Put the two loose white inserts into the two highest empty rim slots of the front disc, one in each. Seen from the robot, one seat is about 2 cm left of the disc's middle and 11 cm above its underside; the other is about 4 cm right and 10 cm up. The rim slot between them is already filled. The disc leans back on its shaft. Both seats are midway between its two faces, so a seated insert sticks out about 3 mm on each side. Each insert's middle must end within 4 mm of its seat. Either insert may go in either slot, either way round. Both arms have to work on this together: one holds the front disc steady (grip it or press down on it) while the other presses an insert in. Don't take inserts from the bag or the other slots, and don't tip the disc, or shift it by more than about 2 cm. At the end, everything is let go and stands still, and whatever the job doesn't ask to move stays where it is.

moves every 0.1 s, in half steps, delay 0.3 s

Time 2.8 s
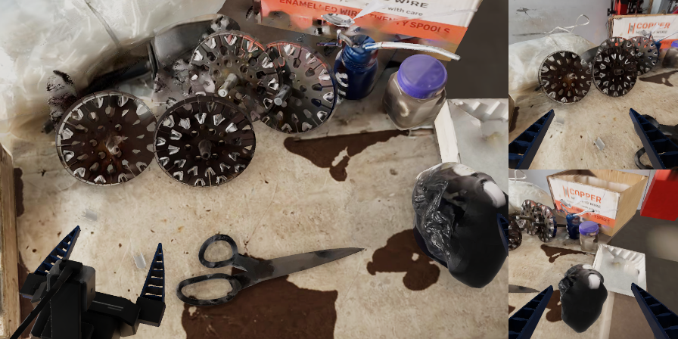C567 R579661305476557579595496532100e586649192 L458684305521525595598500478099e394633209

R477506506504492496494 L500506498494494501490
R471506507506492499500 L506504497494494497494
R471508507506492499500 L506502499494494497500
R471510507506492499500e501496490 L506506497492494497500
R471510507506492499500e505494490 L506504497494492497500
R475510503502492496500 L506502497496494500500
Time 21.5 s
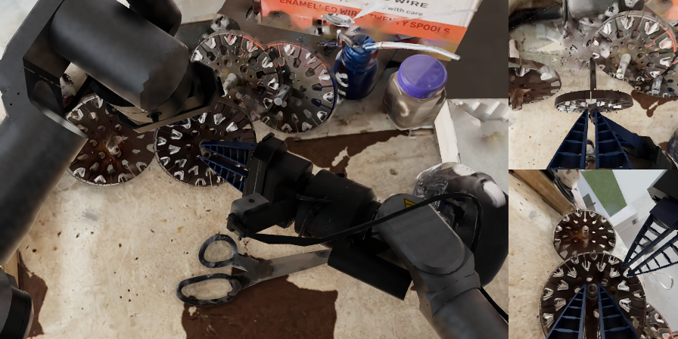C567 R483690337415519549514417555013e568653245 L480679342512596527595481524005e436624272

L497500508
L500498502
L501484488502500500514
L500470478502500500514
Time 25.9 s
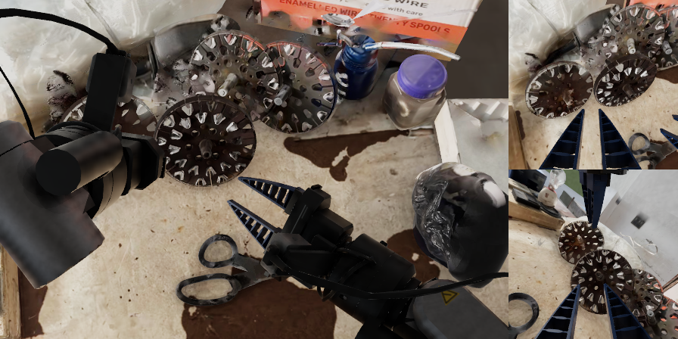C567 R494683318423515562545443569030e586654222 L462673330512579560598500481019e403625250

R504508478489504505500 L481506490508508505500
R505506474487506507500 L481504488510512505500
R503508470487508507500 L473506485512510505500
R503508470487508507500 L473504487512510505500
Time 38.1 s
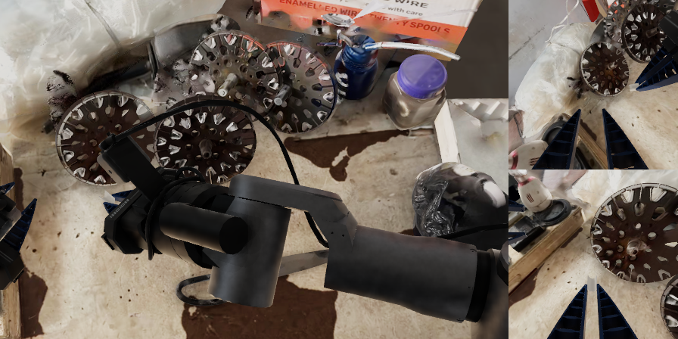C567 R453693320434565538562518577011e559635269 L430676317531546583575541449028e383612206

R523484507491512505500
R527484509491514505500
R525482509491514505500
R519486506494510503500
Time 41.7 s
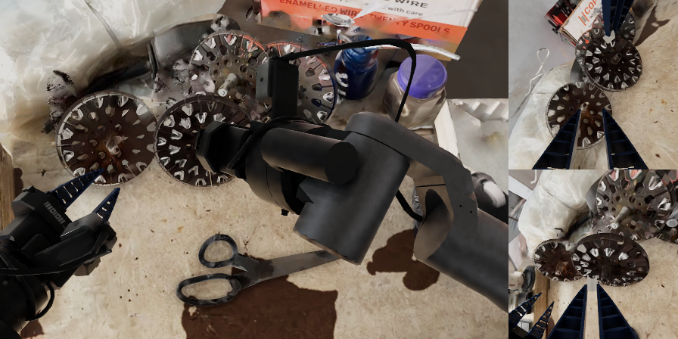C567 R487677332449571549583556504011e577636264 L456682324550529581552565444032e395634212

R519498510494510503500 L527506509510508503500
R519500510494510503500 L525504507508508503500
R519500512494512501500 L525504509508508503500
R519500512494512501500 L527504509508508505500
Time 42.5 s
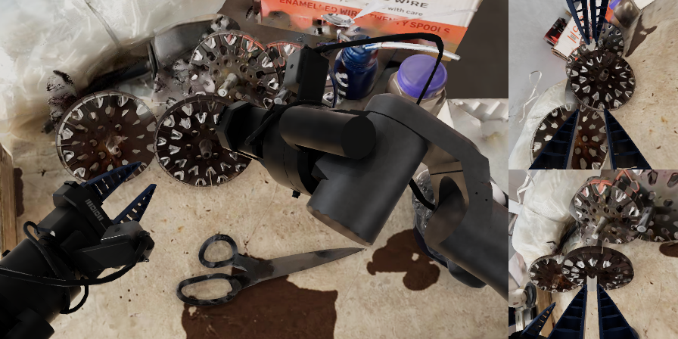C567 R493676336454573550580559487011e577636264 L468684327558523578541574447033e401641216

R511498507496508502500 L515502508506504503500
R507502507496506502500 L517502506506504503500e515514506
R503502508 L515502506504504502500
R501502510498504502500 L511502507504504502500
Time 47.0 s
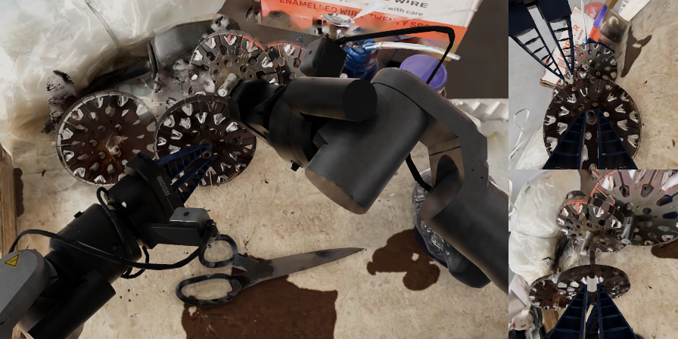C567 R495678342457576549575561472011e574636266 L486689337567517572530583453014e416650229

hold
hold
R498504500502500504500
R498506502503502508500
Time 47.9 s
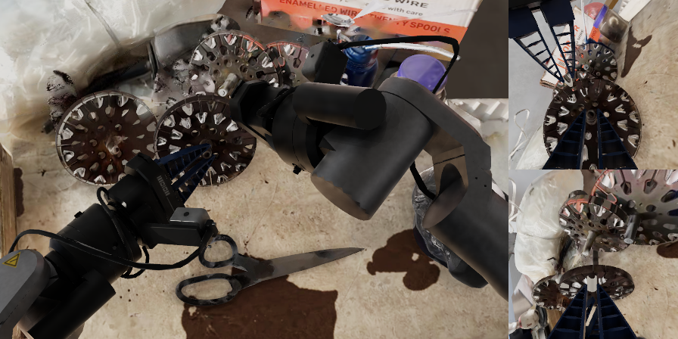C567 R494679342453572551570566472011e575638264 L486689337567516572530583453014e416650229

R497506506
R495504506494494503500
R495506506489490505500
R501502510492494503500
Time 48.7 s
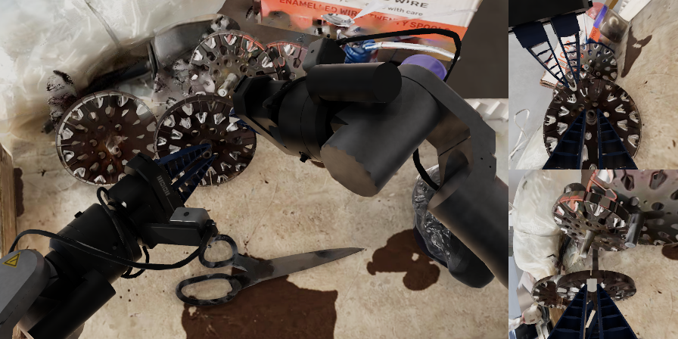C567 R494682344447573542569566472011e574635266 L486689337567516572530583453014e416650229

hold
hold
hold
R500500500500500500514
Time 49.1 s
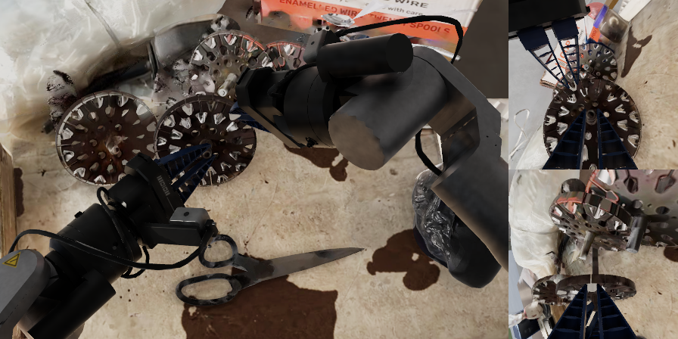C567 R494682345445574539569566471011e573634268 L486689337567516572530583453014e416650229

R500500500500500500508
hold
hold
hold
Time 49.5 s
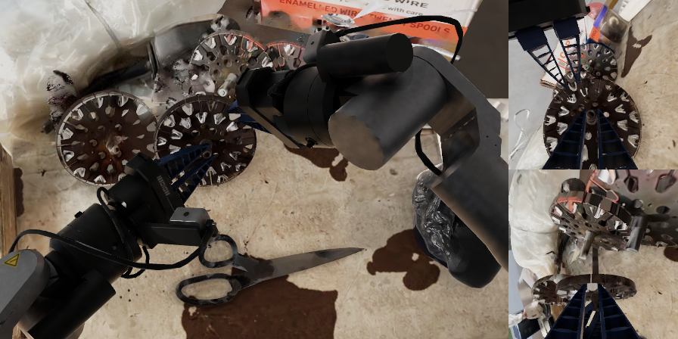C567 R494682345445574539569566471020e573634268 L486689337567516572530583453014e416650229

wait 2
R501494490
R502488480
R504492484
R499502492502500500495
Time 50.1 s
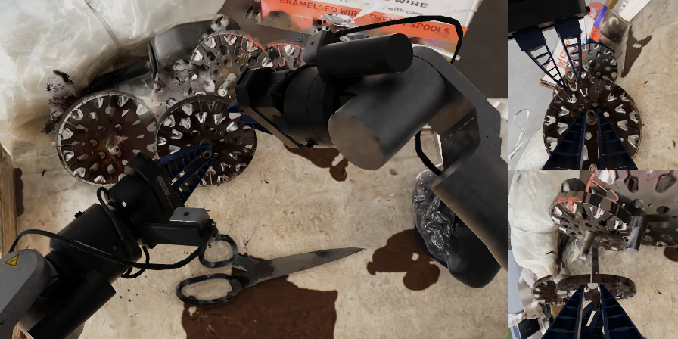C567 R494681344445574539569566471020e574634268 L486689337567516572530583453014e416650229

R495510493500500500495
R491512493500500500491
R490512495500500500493
R494510497500500500494
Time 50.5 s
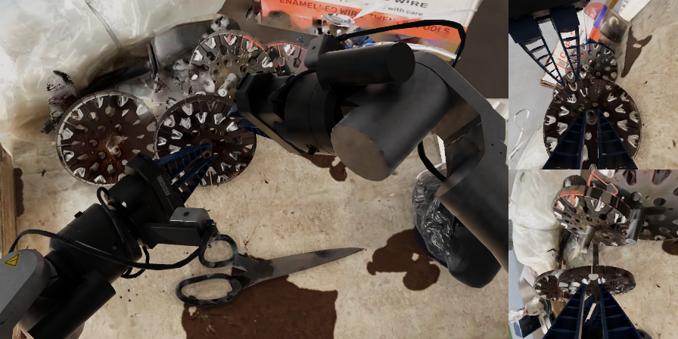C567 R493681342445574540569567471014e575635267 L486689337567516572530583453014e416650229

R498508502500500500495
R500508504500500498495
R497506506
R495504506
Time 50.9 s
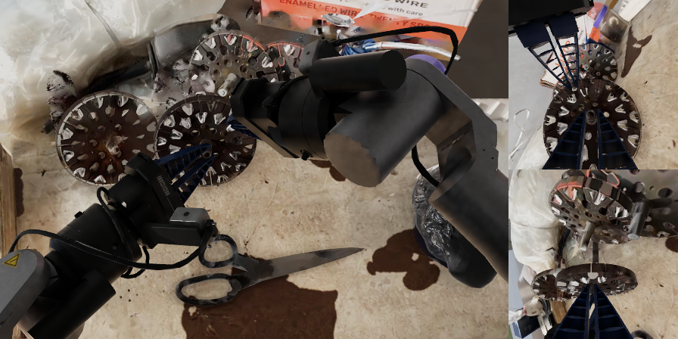C567 R492682342445574540569567471000e574635267 L486689337567516572530583453014e416650229

R497504506
R498504502500500500505
hold
R503492492500498500514
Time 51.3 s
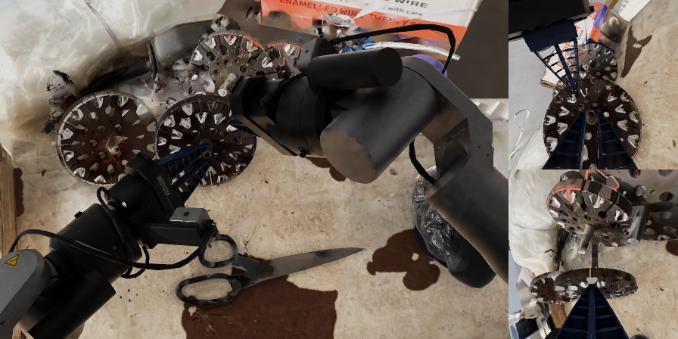C567 R492683343446574540569566471000e573635267 L486689337567516572530583453014e416650229

R508484485500498500514
R512482481500500500510
R507490489
R504498496
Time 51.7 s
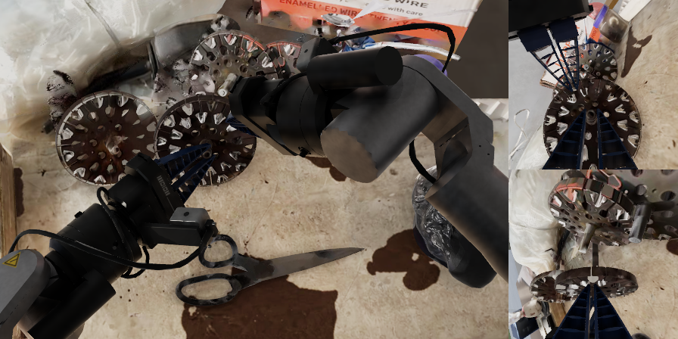C567 R493681341446574539569566472013e574635267 L486689337567516572530583453014e416650229

hold
hold
hold
hold
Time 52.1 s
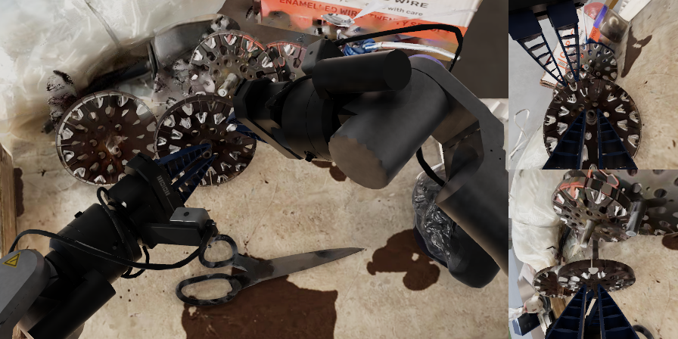C567 R493680341446574539569566472014e576635266 L486689337567516572530583453014e416650229

L500500500500500500517
L500500500500500500517
L502496498500500500511
L502496498
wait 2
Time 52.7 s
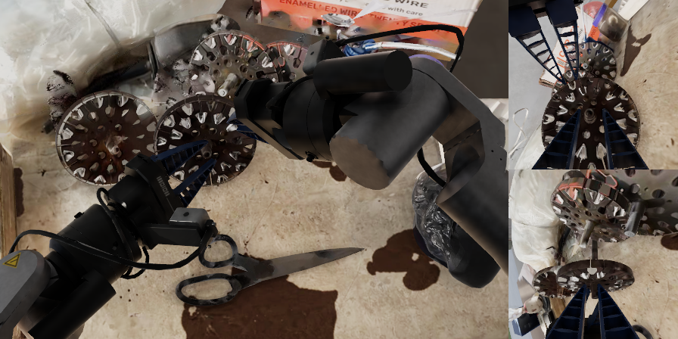C567 R493680341446574540569566472014e576635266 L486689337567517572530583453030e416650229

hold
R503494494500500500508 L489496491
R507488489500500500508 L482494484
R509484487500500500505 L478494482
R511486487 L482492482
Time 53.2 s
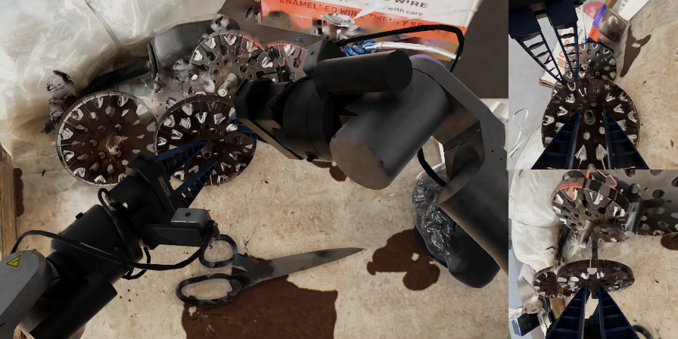C567 R494680340446574539569566471017e576635266 L485689336567517572530583453030e415650228

R509488489 L484492482
R507490489 L484494484
R505490490 L485494486
R505490492500500502509 L487494489
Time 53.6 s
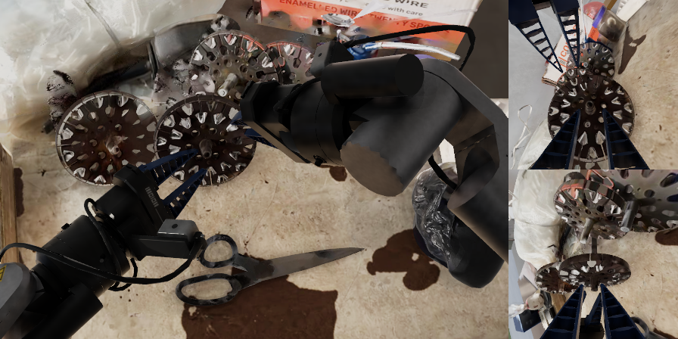C567 R496677337446574540570566471022e579635265 L481688331567517572530583453030e412649224

R505492492500500502509 L489494489
R505494492500500500505 L489494491
R505494492 L489496491
R505492494 L491496493
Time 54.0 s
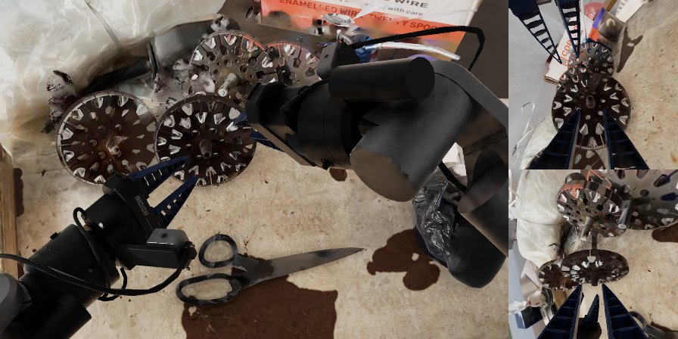C567 R497675336445574540569566471030e581635264 L479688329567517572530583453030e410648221

R505494494 L491496493
R503494494 L493494493
R503496494 L493494493
R502496496 L493494493
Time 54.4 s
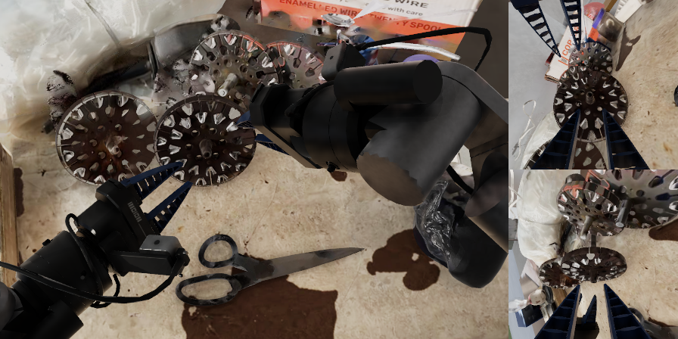C567 R498674335446574540569566471030e582634264 L477687327567517572530583452030e409648219

R503496494 L492496495
R503494494 L492496495
R503494494 L493494493
R502496496 L493494493
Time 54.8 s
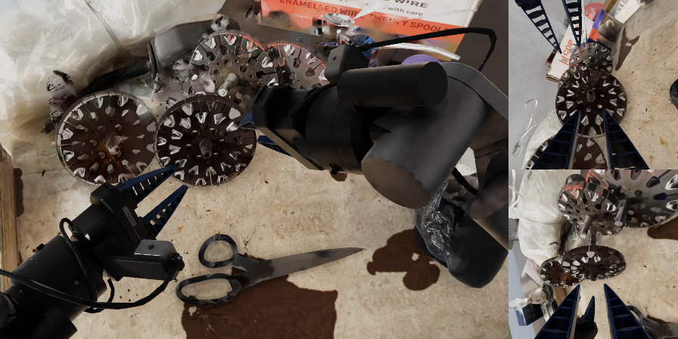C567 R499673334446574540569566471030e583634263 L476687326567517572530583452030e408647218

R503496494 L493496493
R503496494 L492496495
R502496496 L492496495
L496496498
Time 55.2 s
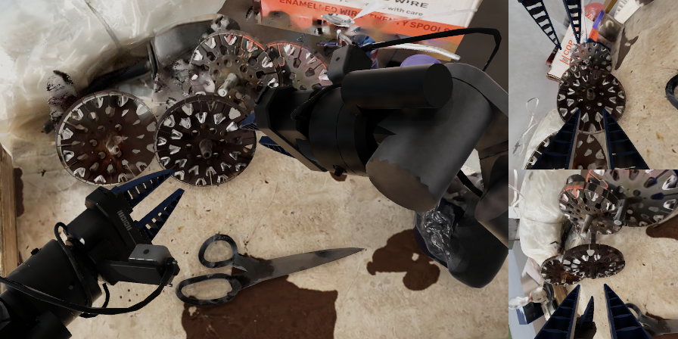C567 R499672333446574540569566471030e584634263 L475687324567517572530583452030e407647216

hold
L500496500
L500496500
hold
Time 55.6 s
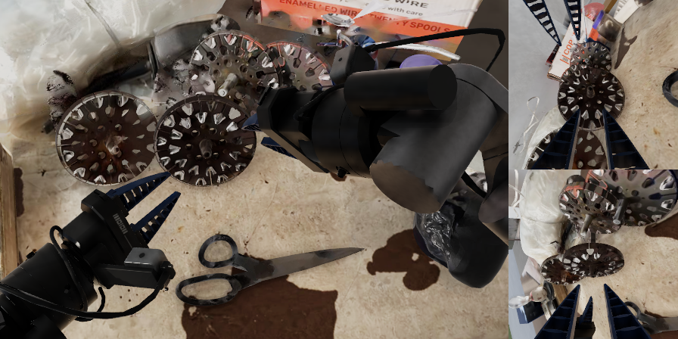C567 R500671332446574540569566472030e585634263 L474686324567517572530583452030e407646215

hold
hold
hold
hold
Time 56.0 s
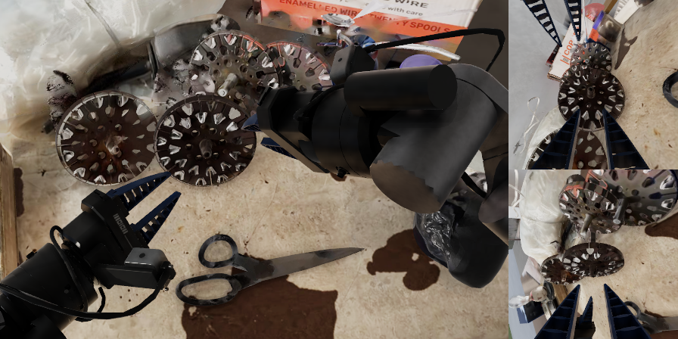C567 R500671332446574540569566471030e585634263 L474686324567517572530583453030e407646215

hold
hold
hold
hold
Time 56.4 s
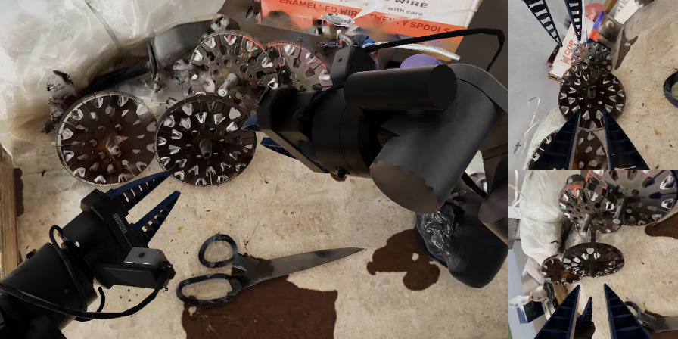C567 R500671332445574540569566471030e585634263 L474686324567517572530583453030e407646215

hold
hold
hold
hold
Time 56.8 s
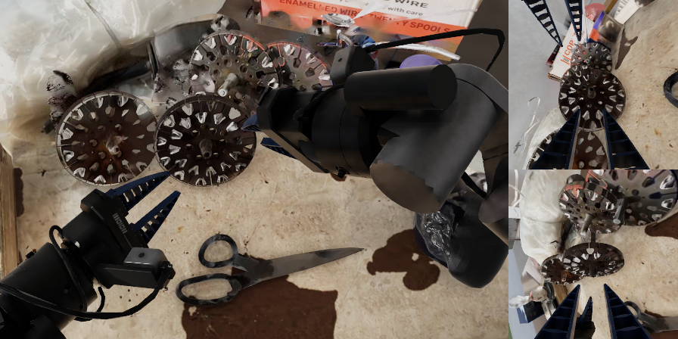C567 R500671332445574540569566471030e585634263 L474686324567517572530583453030e407646215

done
